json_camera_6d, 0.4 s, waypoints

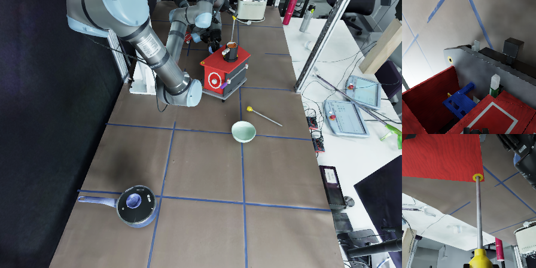R 184 -674 1206, 60 -4 80, -63 -63 45, 28. L 103 -490 1389, 6 100 -1, 47 -2 88, 16. Camera 1024, 1 -57 -82
{"right": {"position": [0.184, -0.674, 1.206], "rotation": [-0.486, 0.773, 0.407, -0.633, -0.633, 0.445], "gripper": 0.028}, "left": {"position": [0.103, -0.490, 1.389], "rotation": [-0.879, 0.060, 0.472, 0.472, -0.018, 0.881], "gripper": 0.016}}

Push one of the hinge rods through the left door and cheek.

{"right": {"position": [0.184, -0.668, 1.214], "rotation": [-0.486, 0.773, 0.408, -0.633, -0.633, 0.445], "gripper": 0.000}, "left": {"position": [0.103, -0.490, 1.389], "rotation": [-0.879, 0.060, 0.473, 0.472, -0.018, 0.881], "gripper": 0.000}}
